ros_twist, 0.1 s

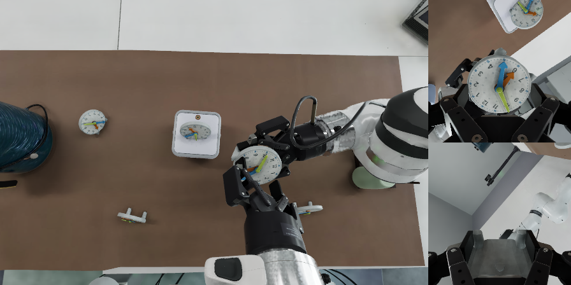R 488 -59 343, -30 96 1, -74 -22 -64, 69. L 466 -81 375, 67 -4 -74, 48 78 40, 88. Camera 467 7 765, 14 -1 -99, 0 -100 1

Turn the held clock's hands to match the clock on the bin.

right_twist: {linear: {x: 0.000, y: 0.000, z: 0.000}, angular: {x: 0.00, y: 0.00, z: 0.00}}
right_gripper: {position: 0.048}
left_twist: {linear: {x: 0.000, y: 0.000, z: 0.000}, angular: {x: 0.00, y: 0.00, z: 0.00}}
left_gripper: {position: 0.087}
